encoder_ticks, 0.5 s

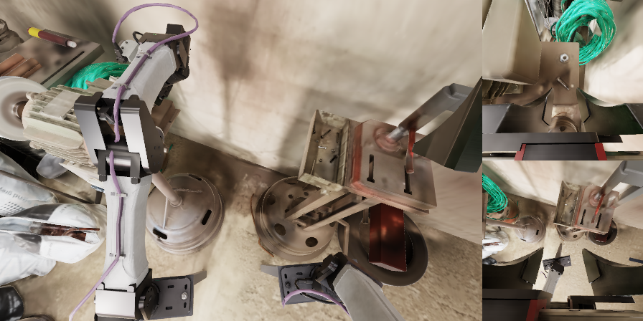R joints -40 63 104 -90 -20 -21, 163 -288 1355, 69 -14 -71, -20 -98 0, 87. L joints -9 147 139 -64 -54 -73, 559 242 1094, 31 77 -55, 94 -32 8, 49. Camera 60 8 1552, 46 -7 -88, -8 -100 4
1592,2764,3228,1024,1820,1806,87,1951,3718,3634,1323,1430,1217,49

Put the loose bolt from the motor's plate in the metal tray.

1592,2764,3228,1024,1820,1806,87,1970,3732,3538,1448,1446,1264,50
